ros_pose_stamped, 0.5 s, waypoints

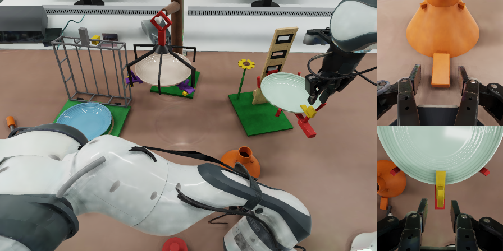R 359 -387 262, 0 -1 -100, 21 -98 1, 30. L 192 -201 14, 83 2 -55, 1 -100 -1, 50. Camera -134 6 728, 65 -4 -76, -2 -100 3
right_pose: {position: {x: 0.3587, y: -0.3869, z: 0.2623}, orientation: {x: 0.994, y: 0.105, z: 0.000, w: 0.003}}
right_gripper: {position: 0.0301}
left_pose: {position: {x: 0.1921, y: -0.2008, z: 0.0135}, orientation: {x: -0.881, y: -0.003, z: -0.473, w: 0.009}}
left_gripper: {position: 0.0502}

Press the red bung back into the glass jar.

right_pose: {position: {x: 0.3589, y: -0.3876, z: 0.2628}, orientation: {x: 0.995, y: 0.101, z: -0.001, w: 0.002}}
right_gripper: {position: 0.0298}
left_pose: {position: {x: 0.1941, y: -0.2015, z: 0.0176}, orientation: {x: -0.876, y: -0.007, z: -0.482, w: 0.004}}
left_gripper: {position: 0.0496}
